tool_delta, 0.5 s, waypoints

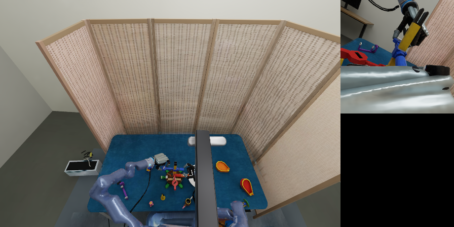R 111 1113 473, -99 0 11, 10 -49 87, 30, tips -35 81 131, -32 134 132, -28 83 92, -42 84 79, -72 97 93. L -51 1083 480, 18 89 -42, 79 12 61, 38, tips 17 80 124, 15 138 128, 15 85 84, 29 85 71, 58 99 87. Camera 1302, 0 72 70, 100 0 0

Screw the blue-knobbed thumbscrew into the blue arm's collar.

R501502515503499499491t500501499i500498500 L500500500500500500462t500499500i500500500l500500500
